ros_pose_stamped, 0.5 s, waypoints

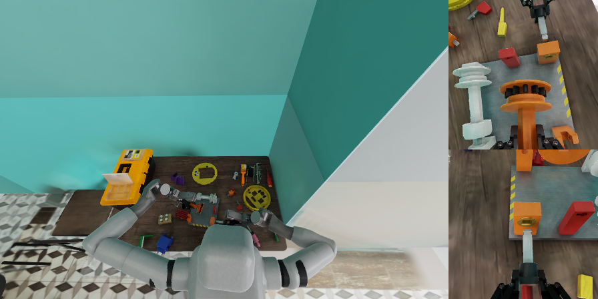R 281 -1 62, 11 71 -70, 99 -14 1, 22. L 363 208 146, -5 -53 -85, -96 25 -10, 22. Camera -48 -1 1192, 64 1 -77, 0 -100 -1
right_pose: {position: {x: 0.2806, y: -0.0007, z: 0.0623}, orientation: {x: -0.693, y: -0.606, z: -0.298, w: 0.252}}
right_gripper: {position: 0.0220}
left_pose: {position: {x: 0.3633, y: 0.2076, z: 0.1465}, orientation: {x: 0.576, y: -0.770, z: 0.204, w: 0.187}}
left_gripper: {position: 0.0219}

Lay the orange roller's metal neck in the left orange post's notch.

right_pose: {position: {x: 0.2807, y: -0.0007, z: 0.0623}, orientation: {x: -0.693, y: -0.606, z: -0.299, w: 0.252}}
right_gripper: {position: 0.0000}
left_pose: {position: {x: 0.3176, y: 0.1722, z: 0.1299}, orientation: {x: 0.603, y: -0.714, z: 0.239, w: 0.265}}
left_gripper: {position: 0.0000}
